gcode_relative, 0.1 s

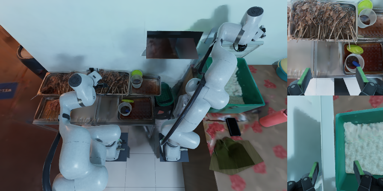R 608 -720 429, 27 -39 -88, -96 -2 -28, 75. L 344 315 272, 44 -1 -90, 2 -100 2, 91. Camera -172 -19 1125, 46 0 -89, 0 -100 0

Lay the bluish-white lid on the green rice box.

T1 G91 G1 X0.3 Y-0.2 Z-0.1 A0.0 B0.0 C0.0 S74.1
